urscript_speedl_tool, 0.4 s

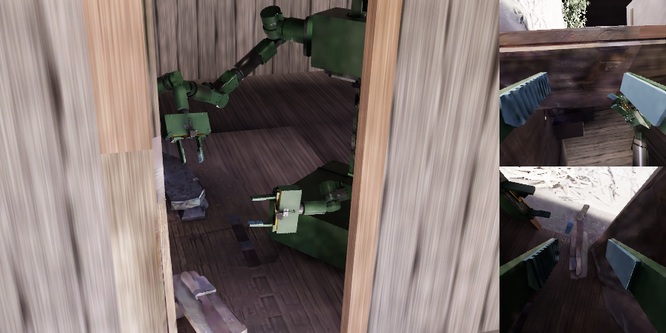R -189 861 1811, 20 78 -59, -87 -13 -47, 58. L 13 997 1705, -95 -12 -30, 10 -99 8, 86. Base. Camera 1512, 0 44 90, 100 0 0

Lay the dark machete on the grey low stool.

speedl(in_tool([0.000, 0.000, 0.000, 0.00, 0.00, 0.00]), a=5) # right
rq_move(85) # right
speedl(in_tool([0.000, 0.000, 0.000, 0.00, 0.00, 0.00]), a=5) # left
rq_move(0) # left
set_base([0.048, 0.012, -0.001])
